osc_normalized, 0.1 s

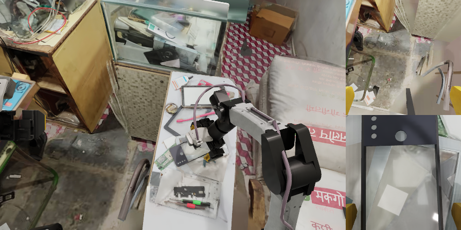R 332 -123 19, -19 44 -88, 91 42 2, 93. L 269 352 332, 49 1 -87, 1 -100 0, 94. Camera 42 -14 839, 45 0 -89, 2 -100 2

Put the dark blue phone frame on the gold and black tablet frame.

[-0.001, -0.001, -0.006, 0.000, 0.000, 0.000, -0.88, 0.000, 0.000, 0.000, 0.000, 0.000, 0.000, -1.00]
